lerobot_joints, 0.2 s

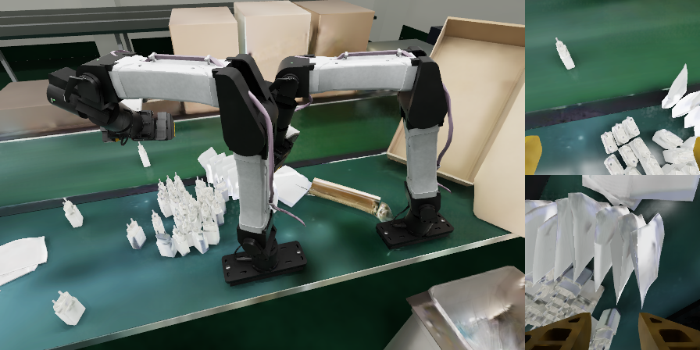R joints 68 110 105 -72 7 116, 174 167 183, 19 16 -97, -73 -63 -25, 28. L joints 60 90 88 -69 45 63, 266 442 263, 72 -14 -68, -18 -98 2, 94. Camera -361 305 613, 74 -19 -65, -24 -97 0
{"right_j1.pos": 67.6, "right_j2.pos": 110.2, "right_j3.pos": 104.7, "right_j4.pos": -71.9, "right_j5.pos": 7.0, "right_j6.pos": 116.2, "right_grip.pos": 30, "left_j1.pos": 60.3, "left_j2.pos": 90.4, "left_j3.pos": 87.8, "left_j4.pos": -68.6, "left_j5.pos": 44.9, "left_j6.pos": 62.6, "left_grip.pos": 100}

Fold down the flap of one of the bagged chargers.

{"right_j1.pos": 68.0, "right_j2.pos": 107.9, "right_j3.pos": 94.0, "right_j4.pos": -65.3, "right_j5.pos": 6.7, "right_j6.pos": 116.3, "right_grip.pos": 29, "left_j1.pos": 60.3, "left_j2.pos": 90.4, "left_j3.pos": 87.8, "left_j4.pos": -68.6, "left_j5.pos": 44.8, "left_j6.pos": 62.6, "left_grip.pos": 100}
